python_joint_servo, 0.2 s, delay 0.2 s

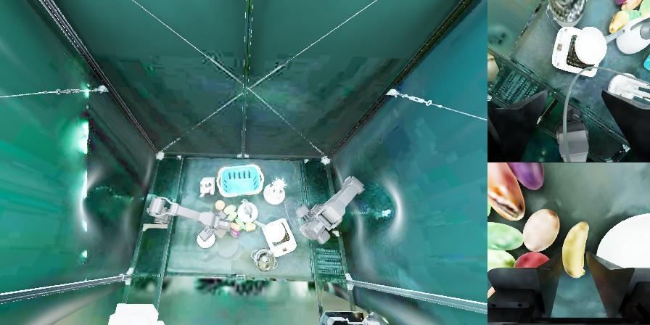R joints -6 104 64 -49 0 32, 61 -157 24, 1 0 -100, 73 -68 0, 37. L joints 37 58 65 -86 3 6, 95 333 216, 6 -17 -98, -83 -56 4, 86. Camera 234 -13 1262, -44 3 -90, 2 100 2
right.servo_j([-0.106, 1.813, 1.113, -0.862, 0.008, 0.551])
right.gripper.move(0.037)
left.servo_j([0.642, 1.016, 1.126, -1.506, 0.061, 0.097])
left.gripper.move(0.086)

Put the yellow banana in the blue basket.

right.servo_j([-0.107, 1.817, 1.091, -0.832, 0.007, 0.551])
right.gripper.move(0.023)
